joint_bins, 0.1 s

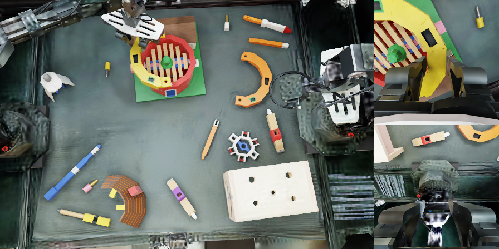R joints -1 -38 32 0 112 -1, 2 -371 252, 1 -29 -96, 100 0 1, 38. L joints 30 19 -7 0 78 -36, 214 86 141, 0 0 -100, 43 90 0, 28. Camera -191 -26 901, 23 -2 -97, -5 -100 0

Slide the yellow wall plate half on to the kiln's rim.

127 128 128 129 128 127 153 128 128 128 128 128 128 0
